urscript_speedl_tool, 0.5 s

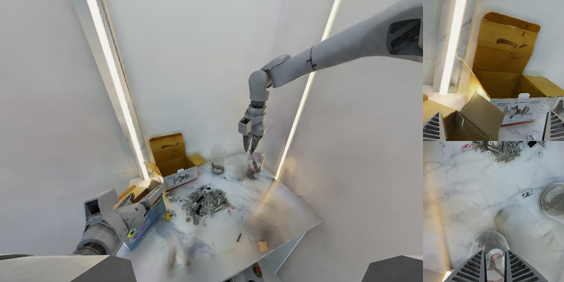R 195 376 543, 4 99 11, -68 -5 73, 22. L -244 415 331, -2 37 93, 95 -30 13, 119. Base. Camera 603, 0 51 86, 100 0 0

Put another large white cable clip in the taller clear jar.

speedl(in_tool([-0.095, -0.014, 0.006, 0.00, -0.04, 0.11]), a=5) # right
rq_move(217) # right
speedl(in_tool([0.000, 0.000, 0.000, 0.00, 0.00, 0.00]), a=5) # left
rq_move(3) # left
set_base([0.000, 0.000, 0.000])
